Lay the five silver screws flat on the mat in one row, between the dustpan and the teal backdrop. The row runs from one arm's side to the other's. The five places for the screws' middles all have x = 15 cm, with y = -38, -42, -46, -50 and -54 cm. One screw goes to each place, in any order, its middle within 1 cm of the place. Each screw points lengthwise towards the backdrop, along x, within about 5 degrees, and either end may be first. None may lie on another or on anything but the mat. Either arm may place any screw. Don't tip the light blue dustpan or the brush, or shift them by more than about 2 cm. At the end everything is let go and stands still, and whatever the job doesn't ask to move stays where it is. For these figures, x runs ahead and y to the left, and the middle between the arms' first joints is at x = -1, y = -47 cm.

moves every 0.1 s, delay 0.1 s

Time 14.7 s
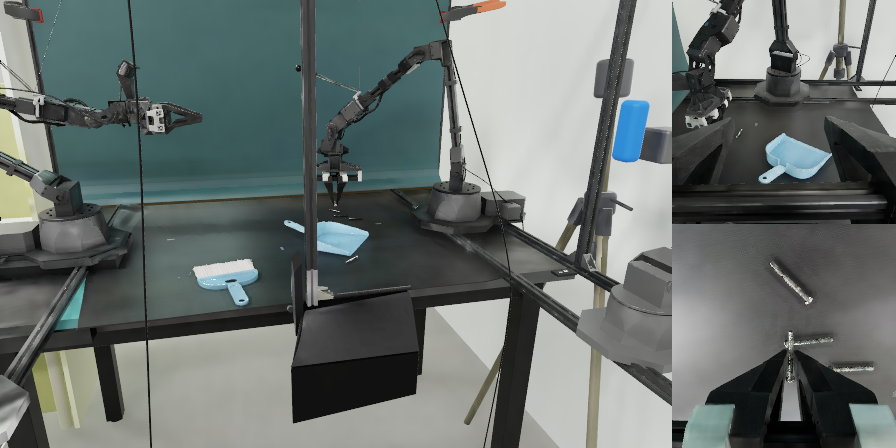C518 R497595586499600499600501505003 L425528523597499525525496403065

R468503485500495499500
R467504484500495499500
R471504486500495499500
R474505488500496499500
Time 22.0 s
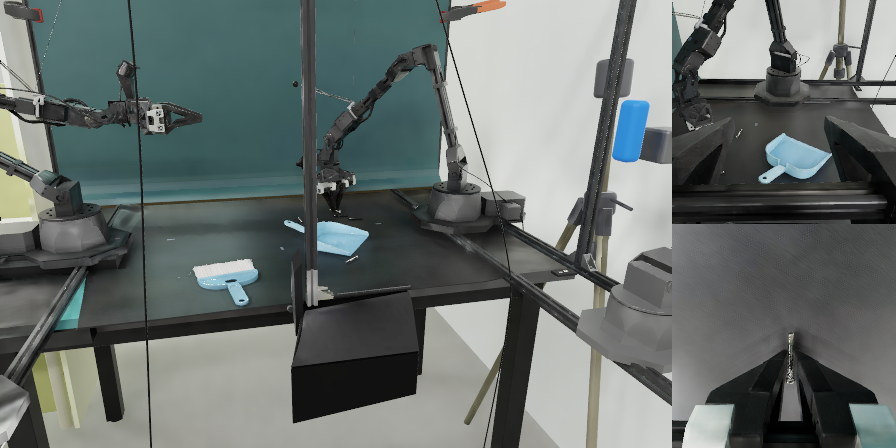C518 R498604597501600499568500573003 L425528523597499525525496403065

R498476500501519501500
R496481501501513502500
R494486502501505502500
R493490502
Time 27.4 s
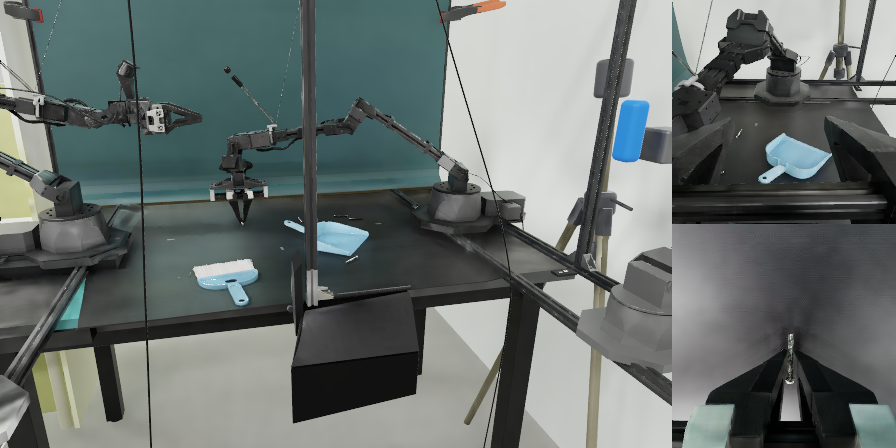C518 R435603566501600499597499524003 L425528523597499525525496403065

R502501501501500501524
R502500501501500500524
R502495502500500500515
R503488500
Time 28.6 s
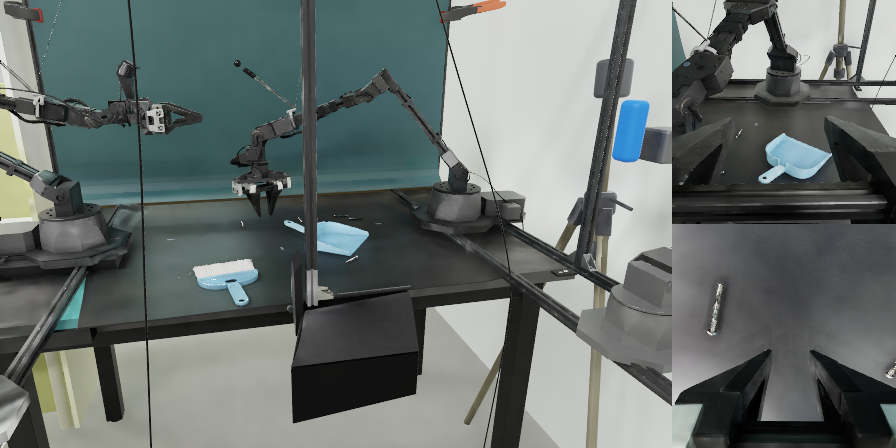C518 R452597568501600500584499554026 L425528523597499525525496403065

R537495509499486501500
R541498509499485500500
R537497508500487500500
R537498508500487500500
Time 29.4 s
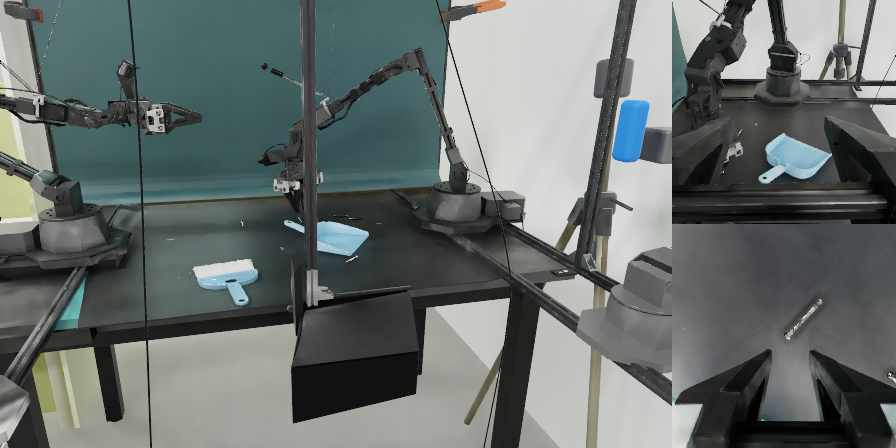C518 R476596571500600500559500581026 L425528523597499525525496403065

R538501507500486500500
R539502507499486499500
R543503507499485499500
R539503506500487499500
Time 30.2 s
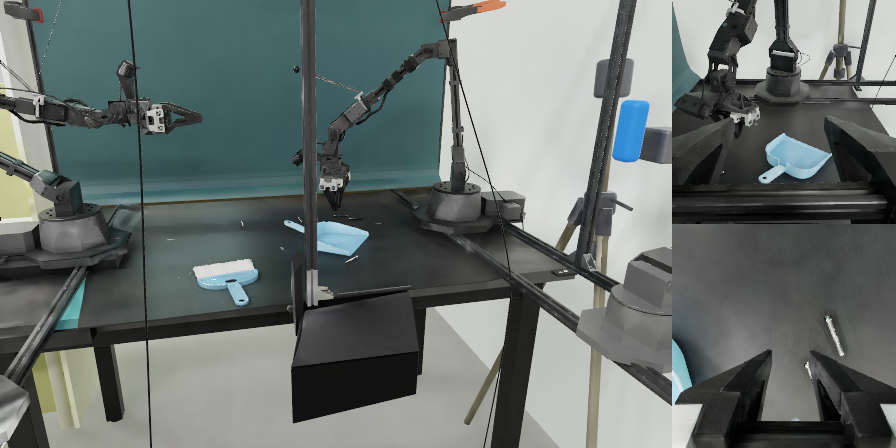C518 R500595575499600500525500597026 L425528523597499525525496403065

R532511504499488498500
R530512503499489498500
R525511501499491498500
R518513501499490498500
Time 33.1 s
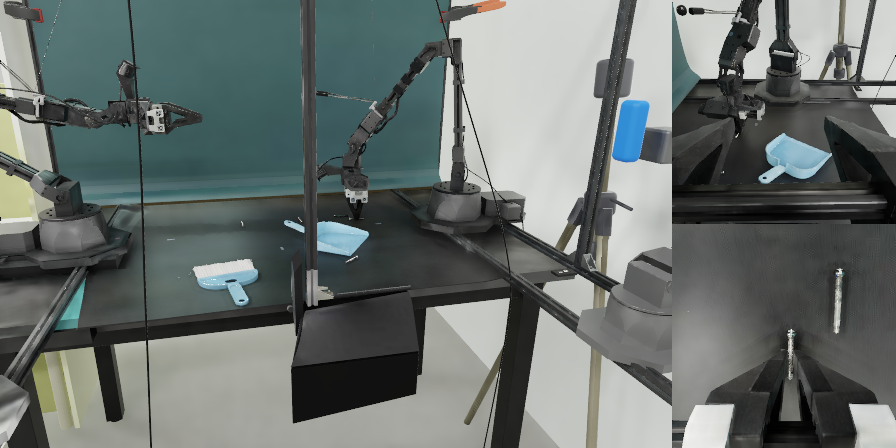C518 R513604577500600500494500600003 L425528523597499525525496403065

R500494498500504500500
R500488499500508500500
R500482499500514500500
R497478501500518501500
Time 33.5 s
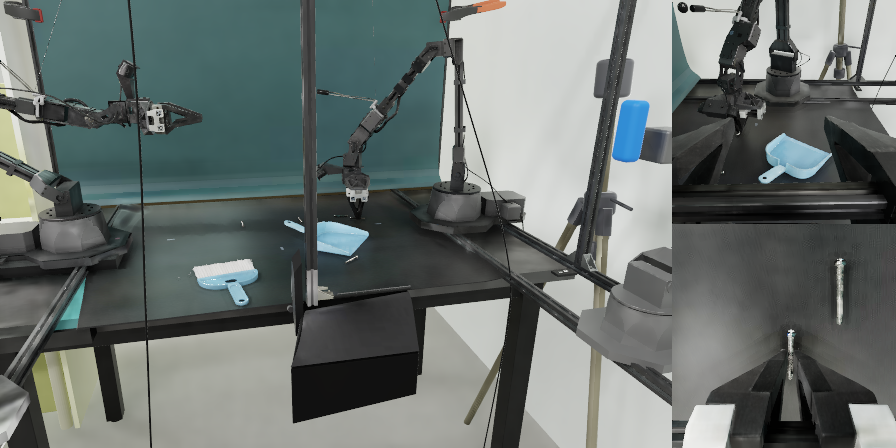C518 R514603576502600499501501600003 L425528523597499525525496403065

R494483502501513502500
R491488503501505503500
R492493503501501503500
R491494503501501503500
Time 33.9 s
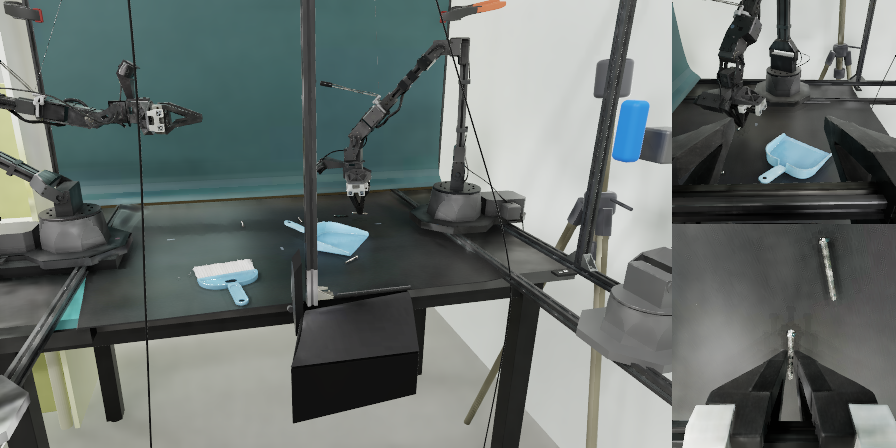C518 R515599576504600498514501599003 L425528523597499525525496403065

R491494503501501503500
R491493503501500504500
R494495503
R496497502
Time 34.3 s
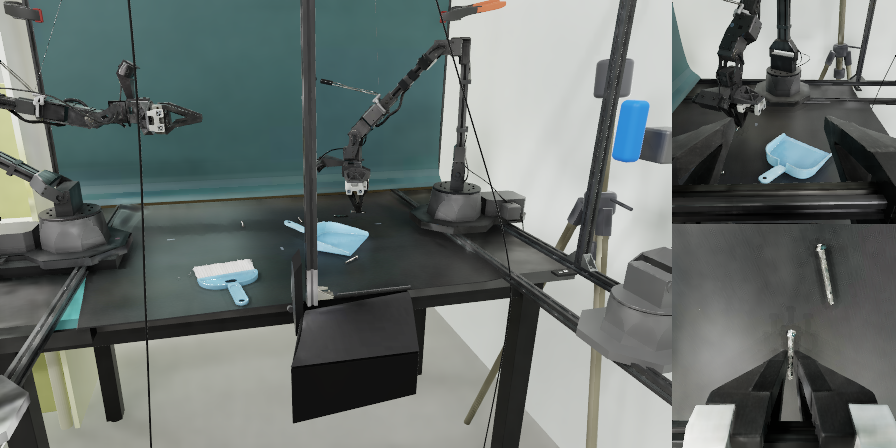C518 R514598576502600499514501599003 L425528523597499525525496403065

R497499502
hold
hold
hold
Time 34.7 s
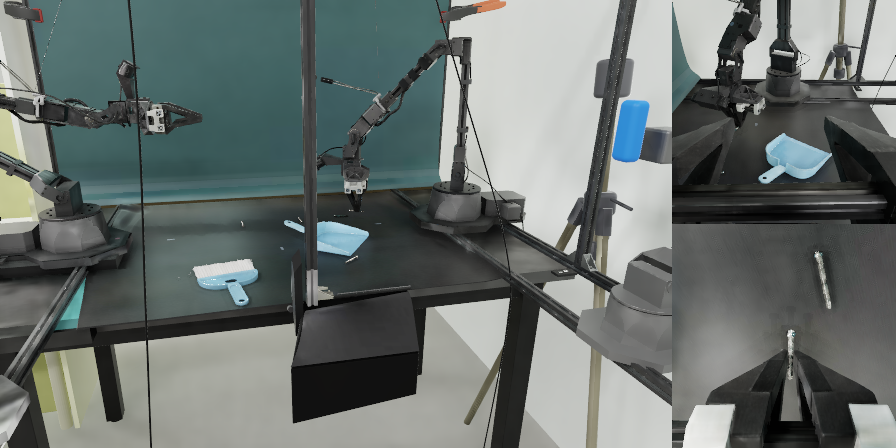C518 R513598576500600499514501599003 L425528523597499525525496403065

hold
R489498499500508500500
R477495497500516499500
R467497494500518499500
R462500492500515498500
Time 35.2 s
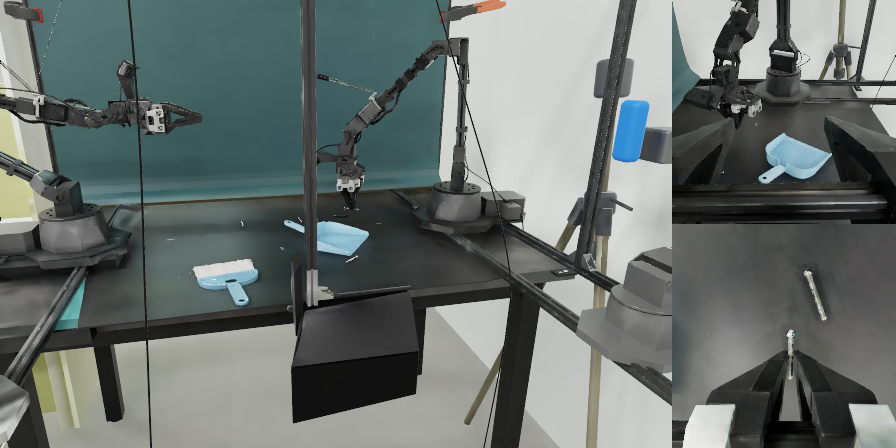C518 R508596577500600499527501596003 L425528523597499525525496403065

R462502491500512499500
R461502492500512499500
R461502492500513499500
R462502492500513499500
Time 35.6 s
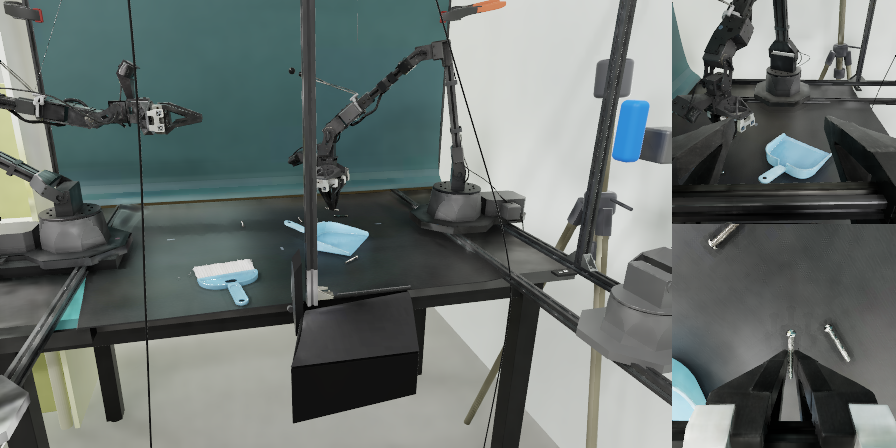C518 R494596575500600499544501590003 L425528523597499525525496403065

R462501491500513499500
R460501491500513499500
R460500491500513500500
R461500491500513499500
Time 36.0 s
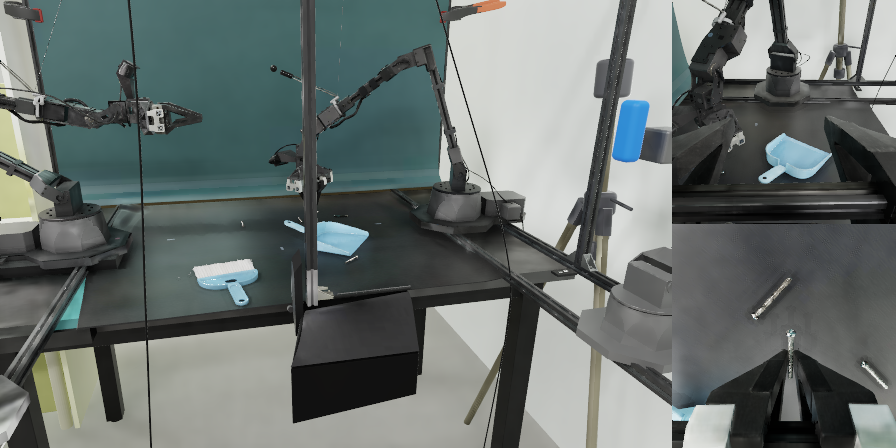C518 R480596573500600499559501581003 L425528523597499525525496403065

R460500491500513499500
R461500491500513500500
R460499491501513500500
R459499490500514500500
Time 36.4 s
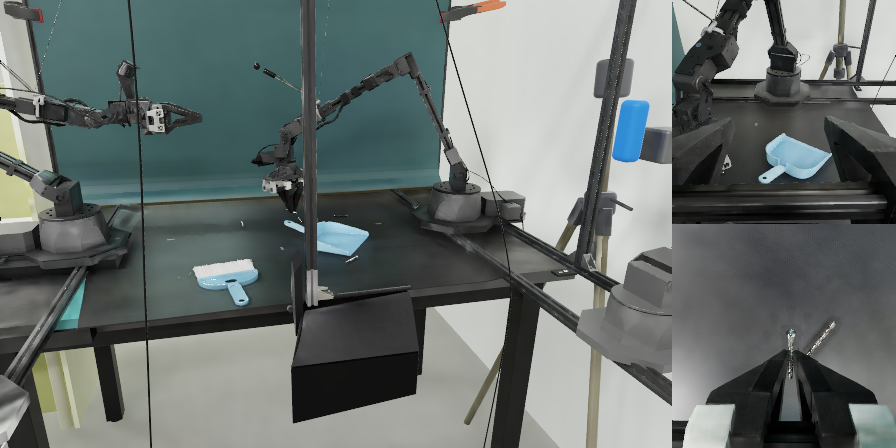C518 R466597572501600499572500569003 L425528523597499525525496403065

R461499492501513500500
R466499492501512500500
R472499493501512500500
R477499493500510500500
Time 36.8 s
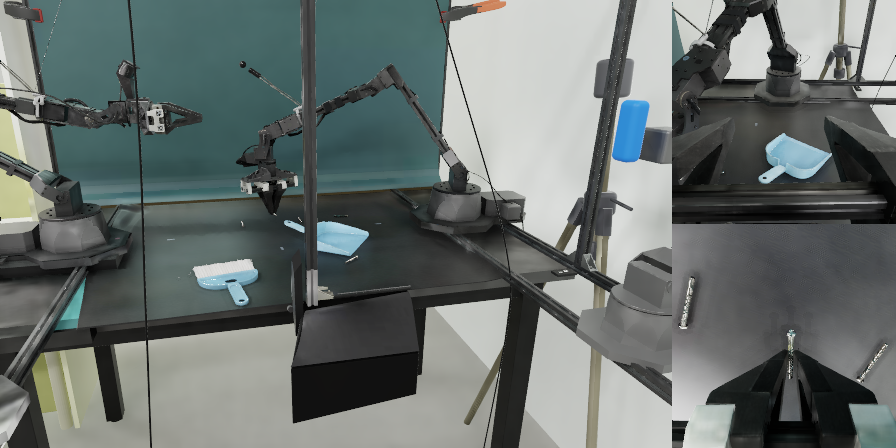C518 R454598570501600499583500556003 L425528523597499525525496403065

R481498494500508501500
R485500495501509501500
R488500495501509501500
R490501495500508500500
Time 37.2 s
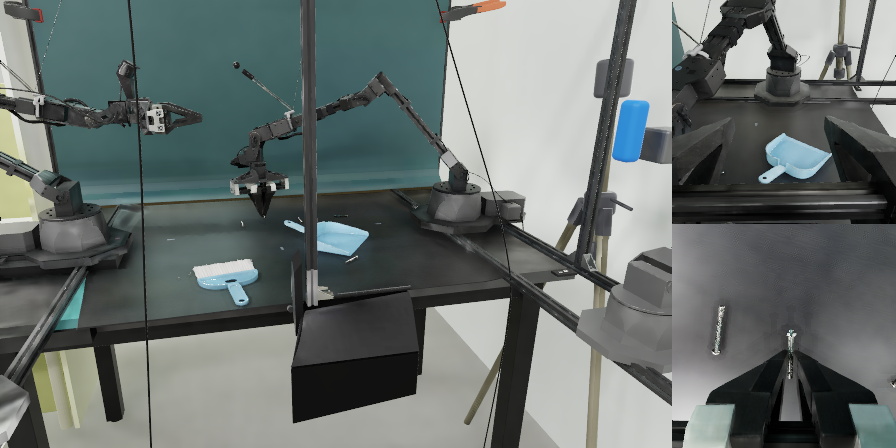C518 R448599570501600499589500545003 L425528523597499525525496403065

R491500495500507500500
R492498495501507501500
R494499496501512501500
R497501495501517501500
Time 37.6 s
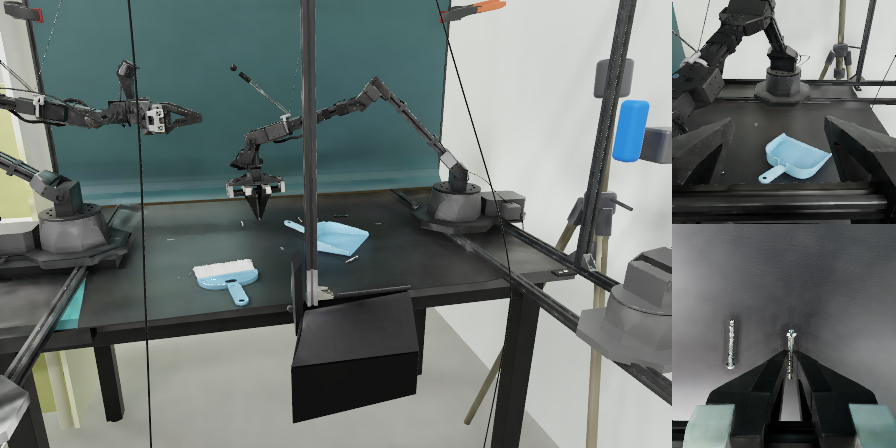C518 R446601569501600499594499535003 L425528523597499525525496403065

R497499496501512501500
R498497497500505501500
R499497497
R499497497
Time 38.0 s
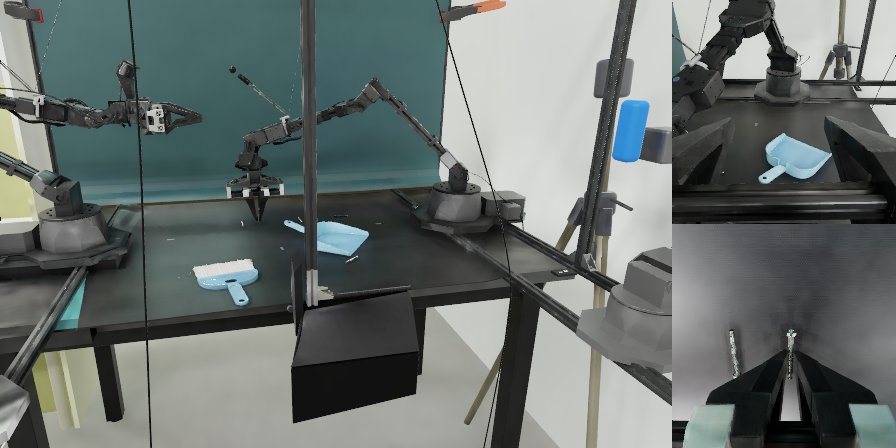C518 R445602569501600499597499523003 L425528523597499525525496403065

R499497498
R499496497
R500497497
R500497497
R500496498
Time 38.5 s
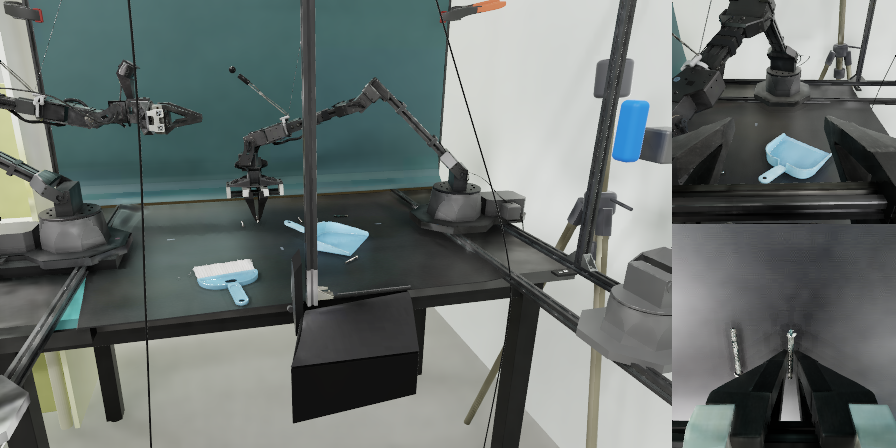C518 R445602569501600498597500523003 L425528523597499525525496403065

R500498500
R500497501
R500497500
R500497501
R500497501
R500498501
R499498501
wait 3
R501503500500499500500
R503507500
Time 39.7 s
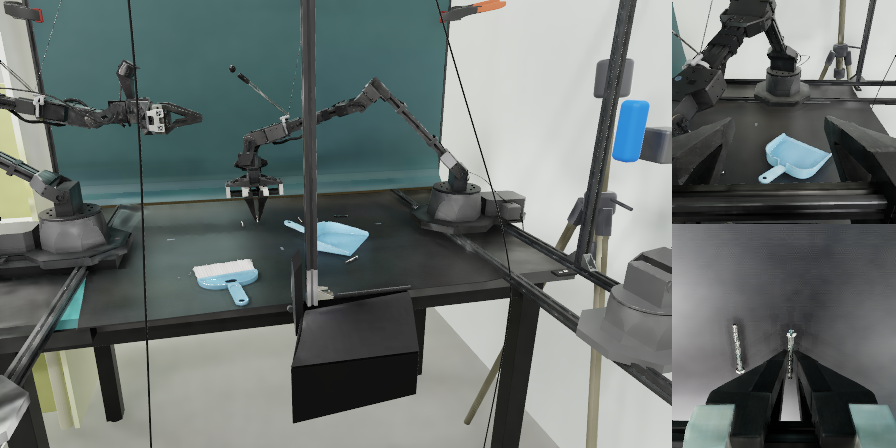C518 R445601568500600499597500523003 L425528523597499525525496403065

R503509501
R503509501
R501507500501499499524
R502505500501499499524
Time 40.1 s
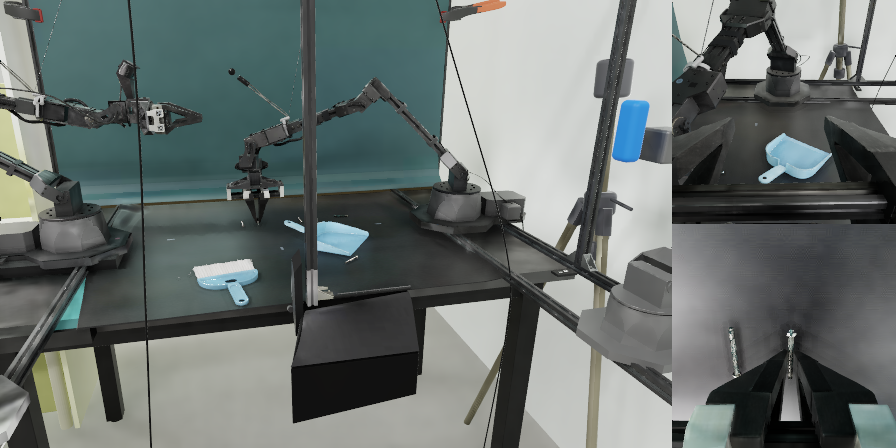C518 R445603568500600499597500523007 L425528523597499525525496403065

R501497500500499499516
R501490498
R508485501500492500500
R513480504500484501500
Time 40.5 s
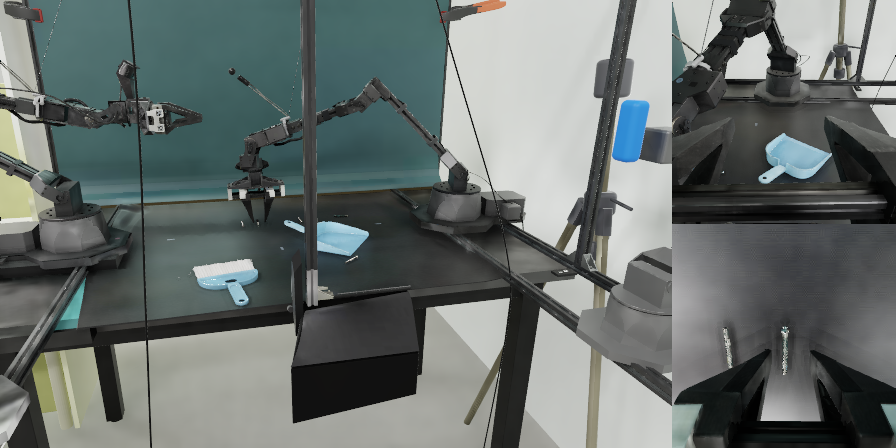C518 R447601568502600499597499525026 L425528523597499525525496403065

R523487507500480501500
R530495510500479499500
R534500513500480499500
R535502514500480499500
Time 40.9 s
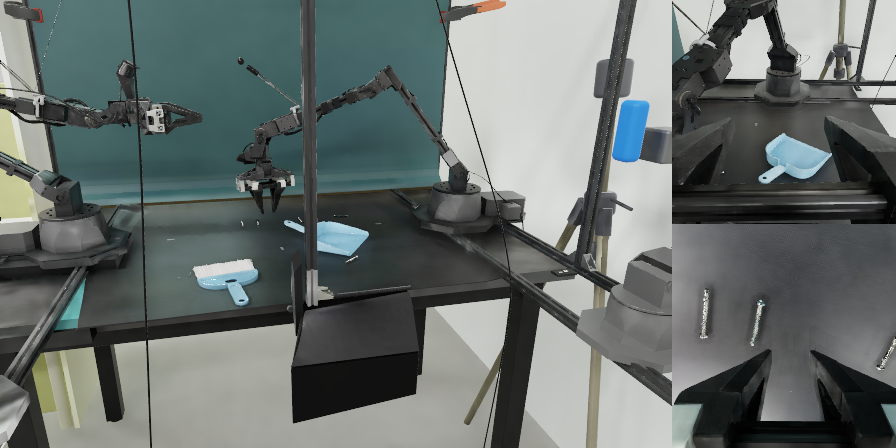C518 R454596569501600500588500548026 L425528523597499525525496403065

R535503514500480499500
R534504513500479500500
R534505512499480499500
R535505512500480499500
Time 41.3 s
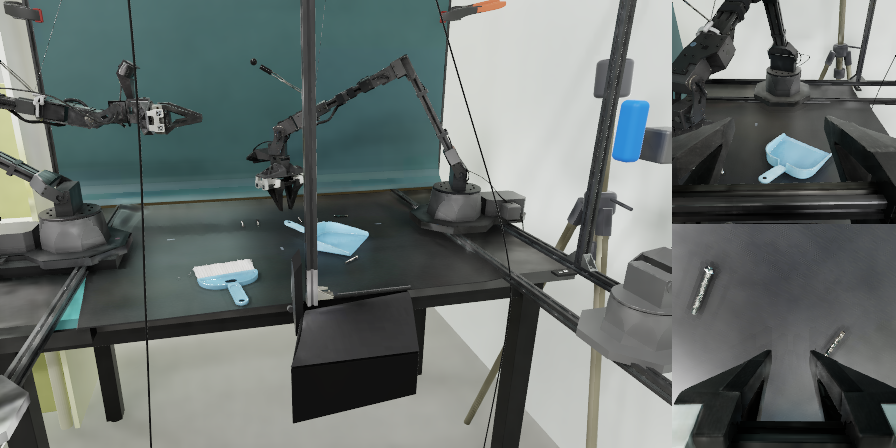C518 R465595573500600500572500569026 L425528523597499525525496403065

R535506511500480499500
R536506511500480499500
R535506511499479499500
R536507512499479498500
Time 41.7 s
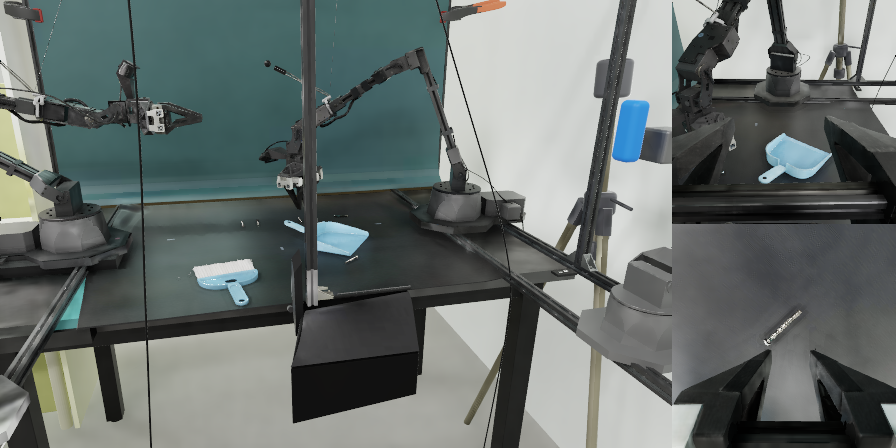C518 R476595576499600500552500586026 L425528523597499525525496403065

R536508512500480498500
R537508510500480498500
R536509510499480498500
R536510510499480498500
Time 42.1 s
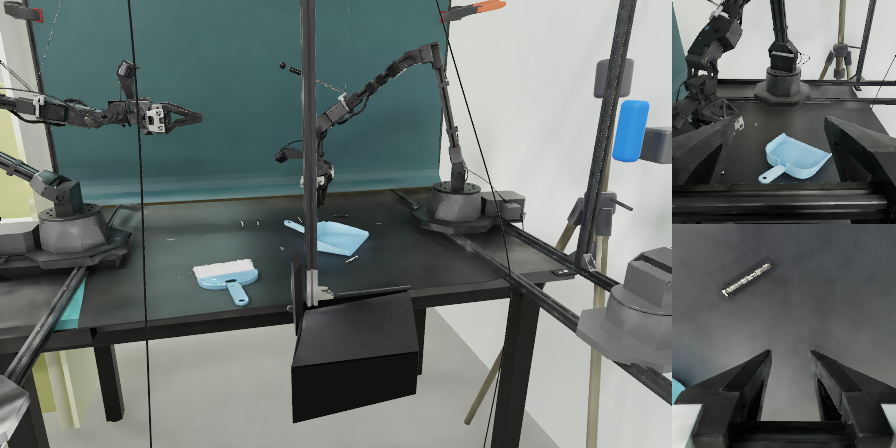C518 R488594580499600501527500596026 L425528523597499525525496403065

R525510506499488498500
R522512505499490498500
R522514504499489498500
R523515505499488497500
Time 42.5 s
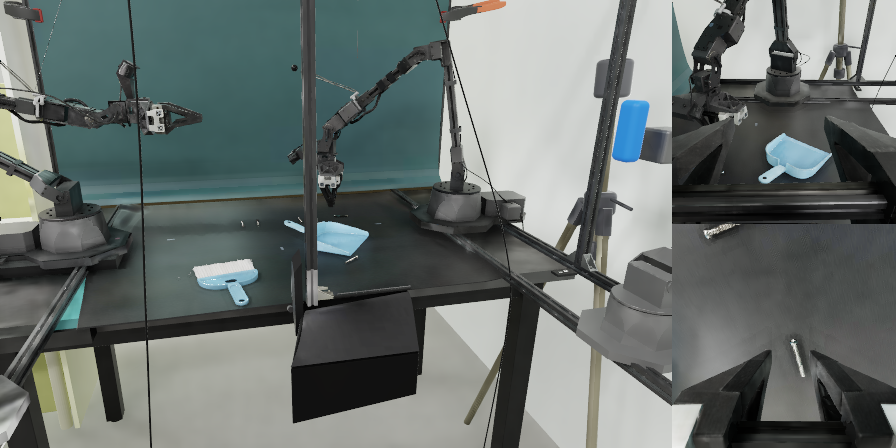C518 R496595582498600501509499600026 L425528523597499525525496403065

R517513504499493497500
R511515502499491498500
R508517500499489498500
R508518500499489497500
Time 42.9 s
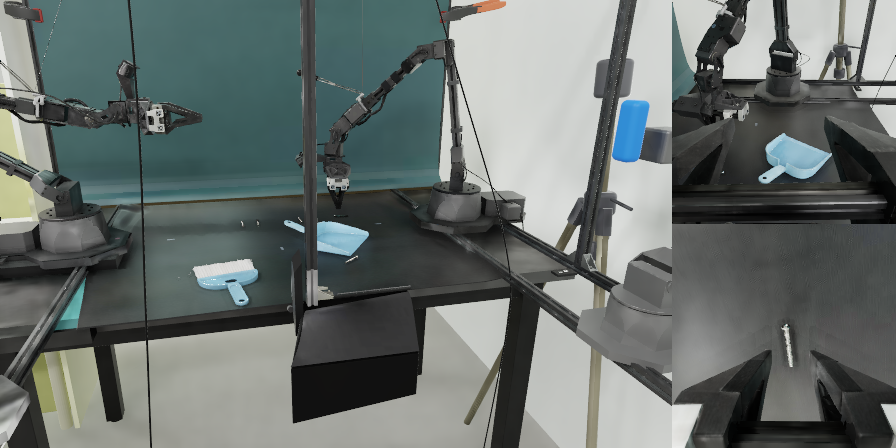C518 R500597583498600501496499600026 L425528523597499525525496403065

R508518501499492497500
R507519500498496496500
R507520499498498496500
R507520499498499496500
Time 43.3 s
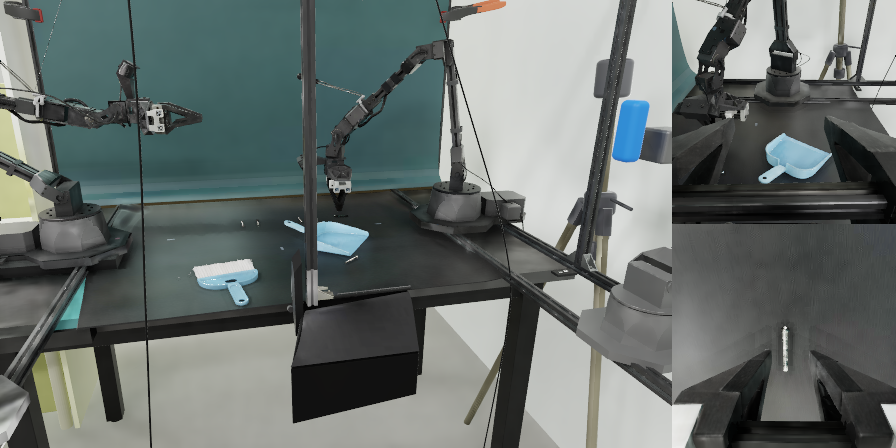C518 R500599584497600501487498599026 L425528523597499525525496403065

R508520498498500496500
R508518498498500496500
R507516499498500496500
R507513499498500496500
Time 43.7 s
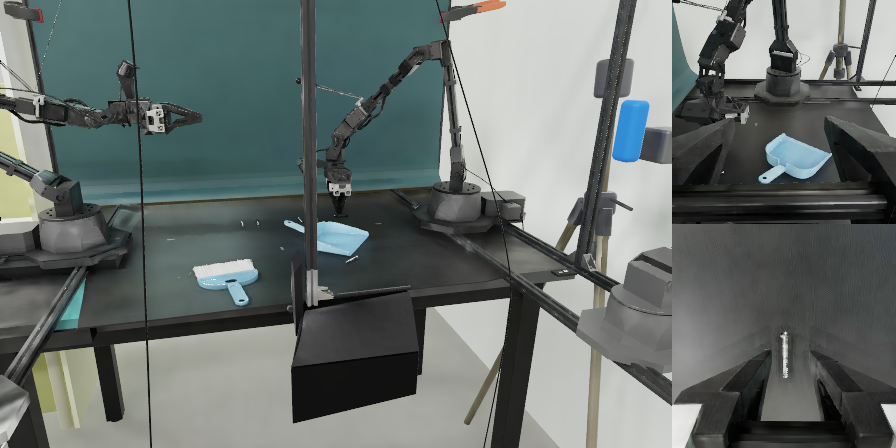C518 R500601584497600501486498599026 L425528523597499525525496403065

R508513499498500495500
R508513499498501496500
R508514499498500496500
R505510499499500497500
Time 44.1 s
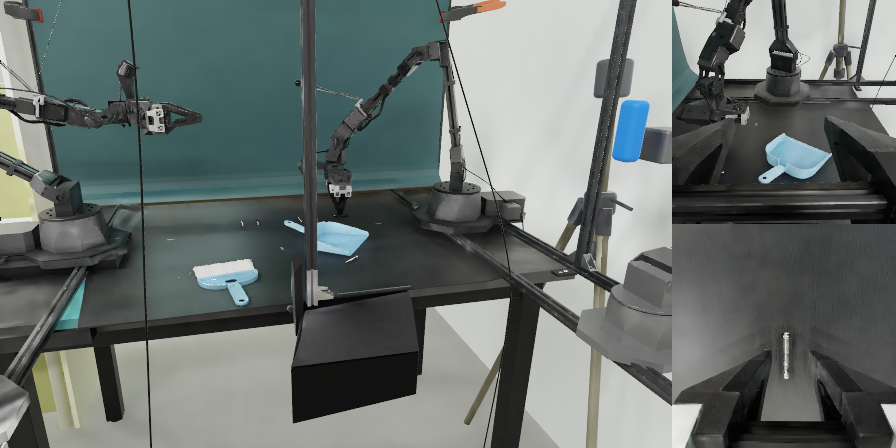C518 R500602584498600501486499599026 L425528523597499525525496403065

R504506499
R501503500
hold
hold
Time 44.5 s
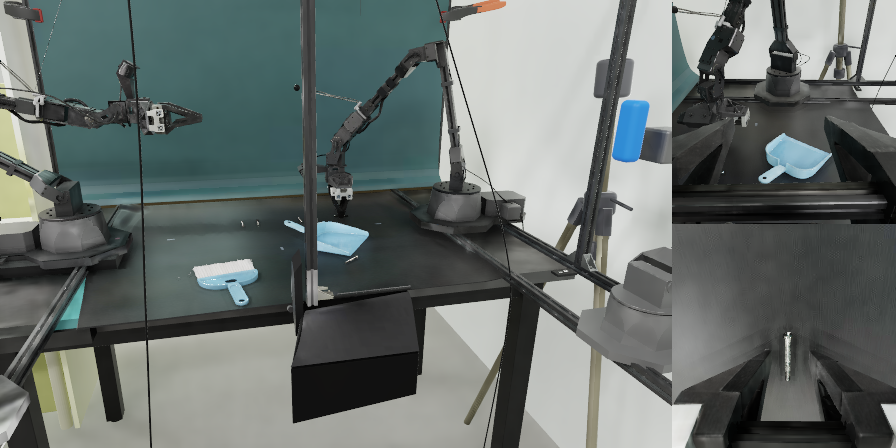C518 R501604584500600500486500599026 L425528523597499525525496403065

hold
R501501499500501499486
R501499499500500499486
R501499499500500500484
R500499499500501500491
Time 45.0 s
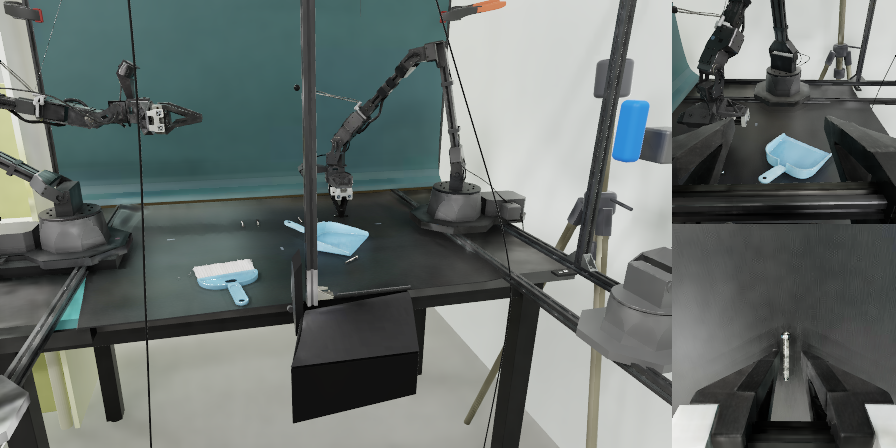C518 R502604584500600500486500599012 L425528523597499525525496403065

R499499499
hold
R499493499500496500500
R499487499500492500500
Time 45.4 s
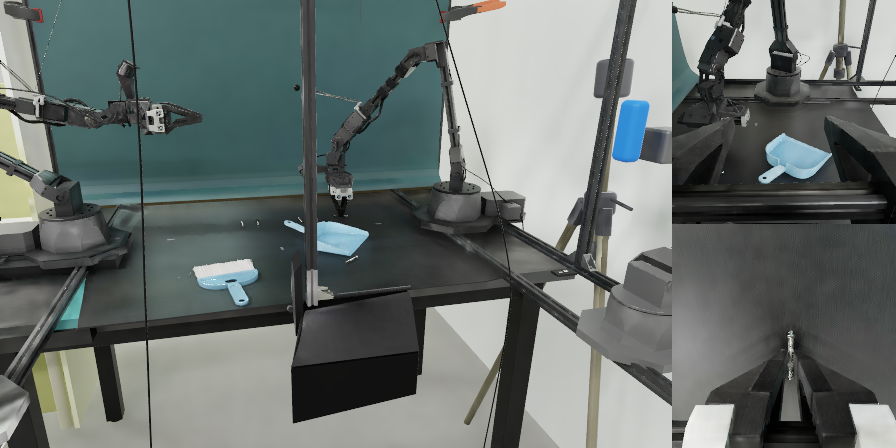C518 R502604584501600500486500599003 L425528523597499525525496403065

R499481499500485500500
R497476500500481502500
R495481501500486502500
R493487502501494503500
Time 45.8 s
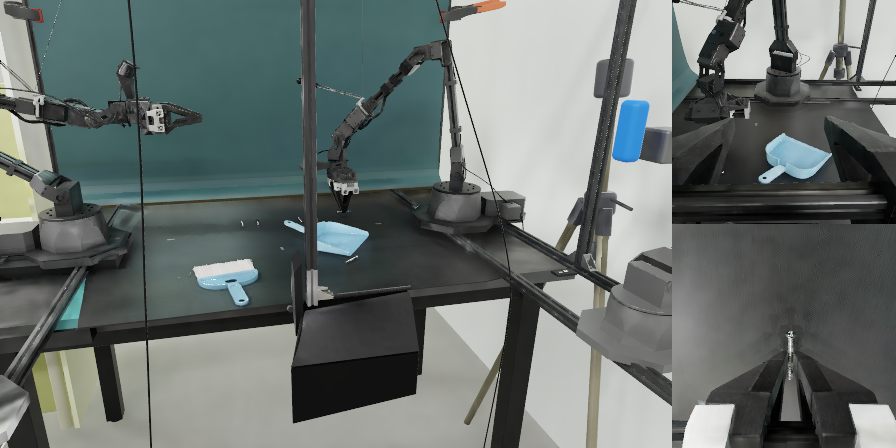C518 R504600583503600499470502595003 L425528523597499525525496403065

R492492502501498503500
R492493501
R493493502
R494494501
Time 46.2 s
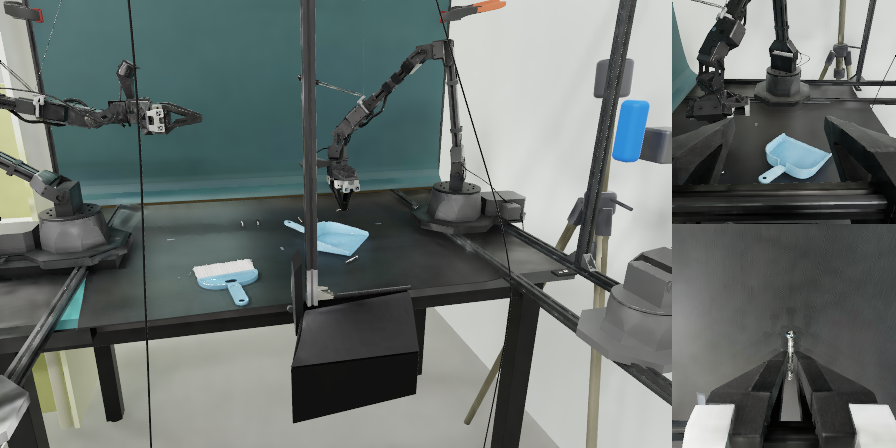C518 R503599583502600499467502594003 L425528523597499525525496403065

R495495501
R496497501
R497498500
R498499500
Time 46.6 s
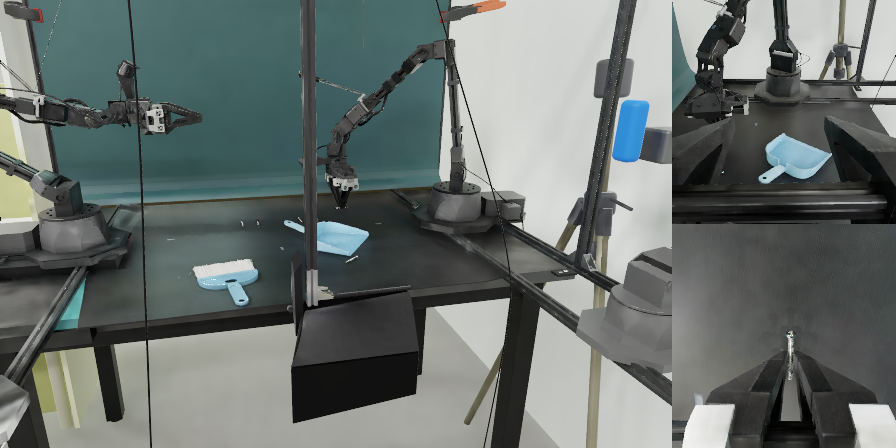C518 R502597583501600500466500594003 L425528523597499525525496403065

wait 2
R491499497500493500500
R483496495500485500500
R476499491499480499500
R474503489499479498500
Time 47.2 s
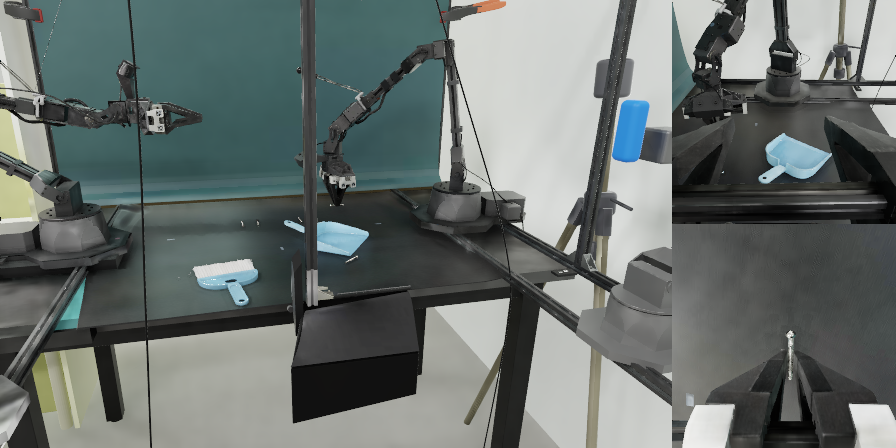C518 R498596583499600500456499590003 L425528523597499525525496403065

R473504489500479498500
R473504489500479498500
R473504489500479499500
R473504489499479499500
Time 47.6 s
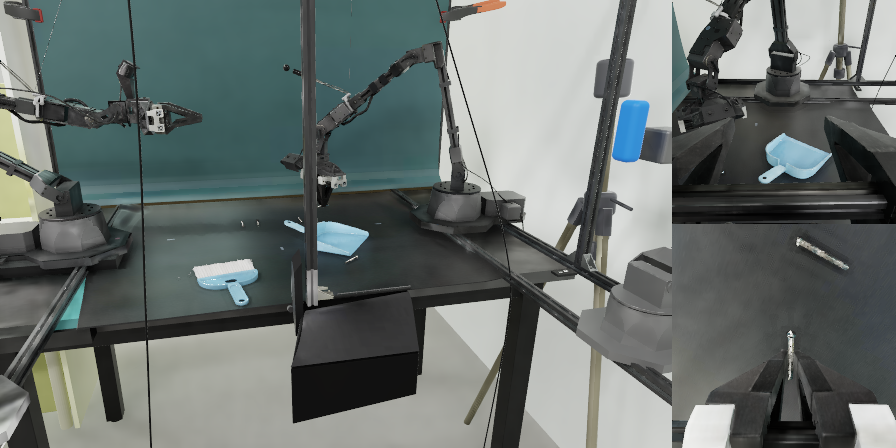C518 R488595579499600500433499575003 L425528523597499525525496403065

R472504490499479499500
R472503490499479499500
R472503489500480499500
R472503488500479499500
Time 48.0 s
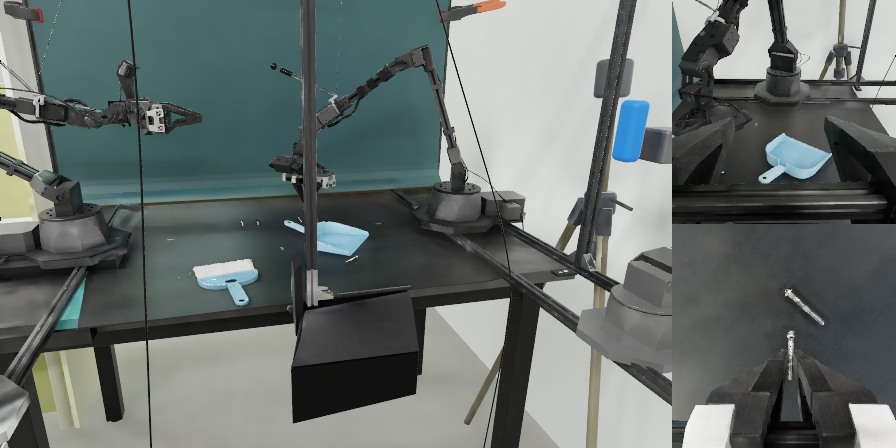C518 R478596577499600500416499554003 L425528523597499525525496403065

R472503489500479499500
R473504489500479498500
R472503490500480499500
R473504489500479499500
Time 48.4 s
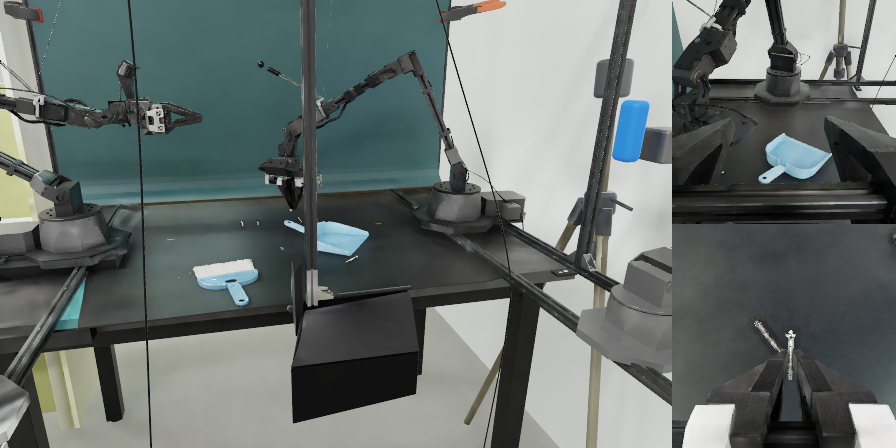C518 R468596573499600500405499530003 L425528523597499525525496403065

R482504492499487499500
R485505494499488499500
R484504493499488499500
R484505492500488499500
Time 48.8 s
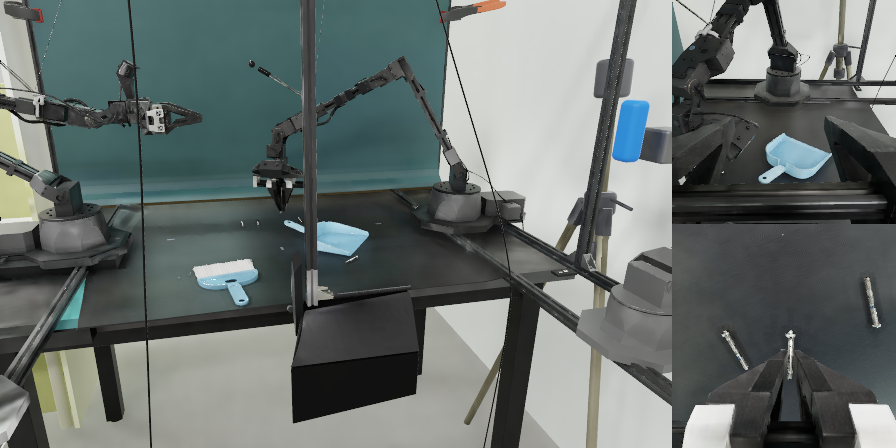C518 R461597571500600500401500511003 L425528523597499525525496403065

R489503493500492499500
R493506495500492499500
R493507496500492500500
R493507497499492500500
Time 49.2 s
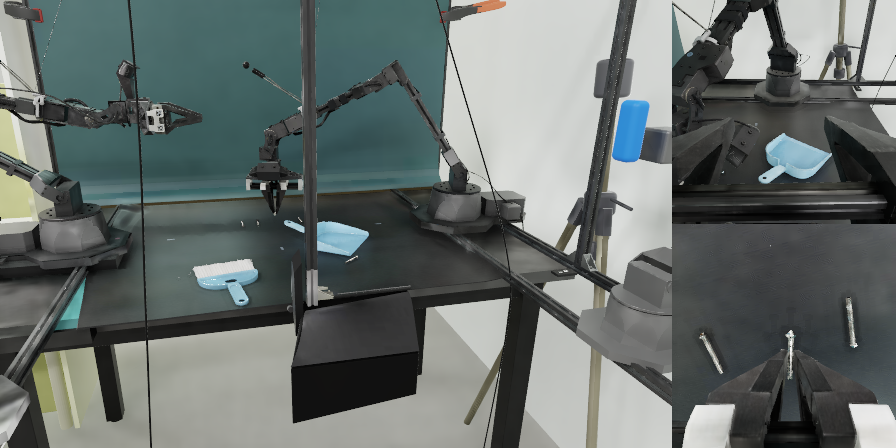C518 R457598570500600500400500500003 L425528523597499525525496403065

R493506496499492500500
R494507496500492499500
R497507496500488499500
R499507497500482500500
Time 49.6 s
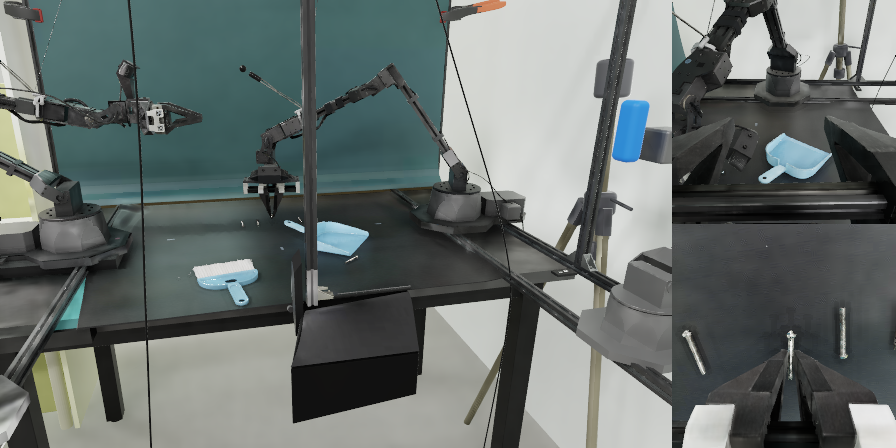C518 R455600569500600500401500489003 L425528523597499525525496403065

R499505498499487500500
R500504499499495500500
R502504499
R502503499
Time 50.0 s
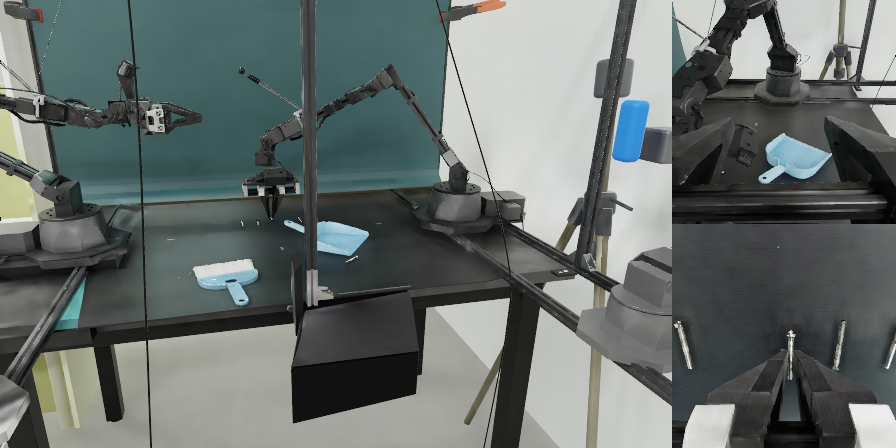C518 R455601569499600500403499476003 L425528523597499525525496403065

R502503499
R503502499
R502502500
R502503500
R501502500
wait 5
R502502499
R504505499501499499500
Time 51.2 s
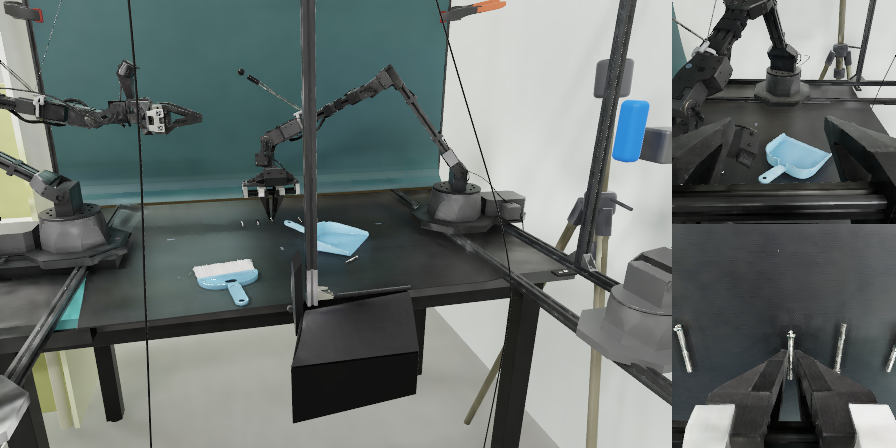C518 R455602568500600499403500476003 L425528523597499525525496403065

R503505499
R501506499
R499503499500499500524
R500502499500499500524
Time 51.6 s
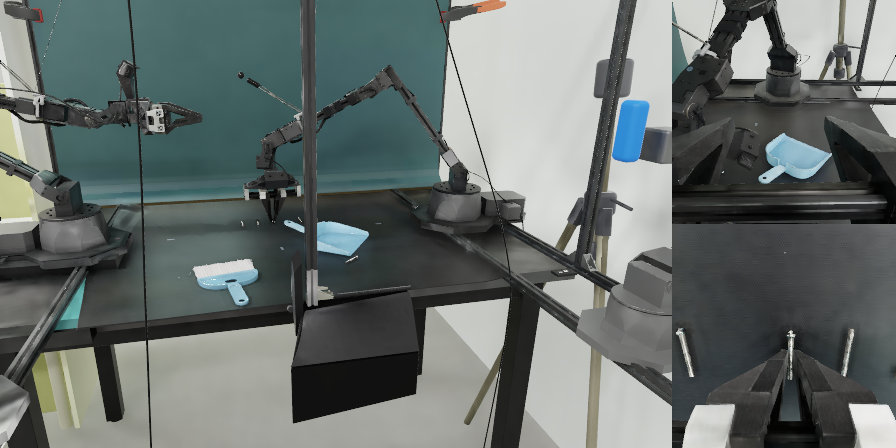C518 R456603569501600500403501475007 L425528523597499525525496403065

R500493499500500500515
R500487500
R502473495501503501496
R502460492501506502495
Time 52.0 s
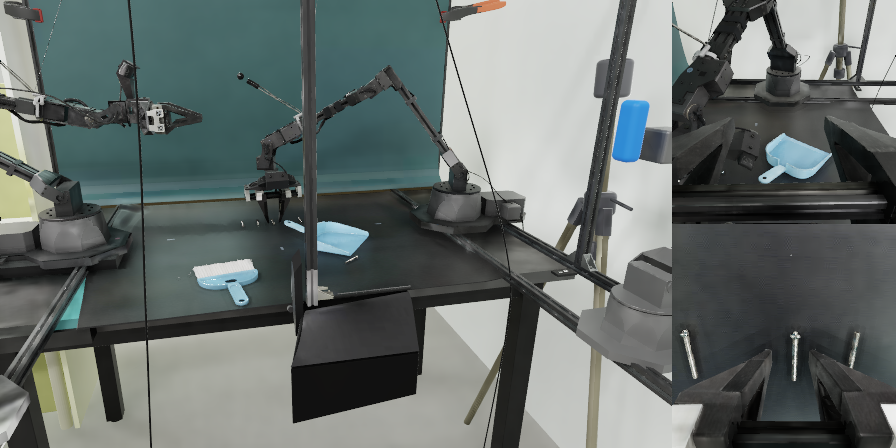C518 R457603569503600500403502475026 L425528523597499525525496403065

R508459482502509503500
R516466473502510502500
R520473467502510502500
R521479465502510502500
